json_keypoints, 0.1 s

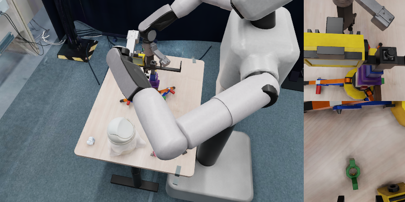R 405 -250 84, -9 18 -98, 60 79 9, 38. L 404 30 344, -7 -47 -88, -100 -2 9, 40. Camera 214 696 1121, 11 -59 -80, -98 -19 0
{"right": {"points": [416.1, -272.0, 201.2, 387.9, -273.5, 81.0, 423.0, -227.5, 86.2]}, "left": {"points": [412.4, 85.9, 449.2, 374.3, 28.9, 346.3, 433.7, 30.3, 340.9]}}

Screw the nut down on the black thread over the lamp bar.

{"right": {"points": [412.7, -265.9, 197.3, 388.2, -274.0, 76.5, 422.1, -225.9, 80.8]}, "left": {"points": [412.1, 86.0, 449.1, 373.8, 28.9, 346.2, 433.9, 30.3, 340.8]}}
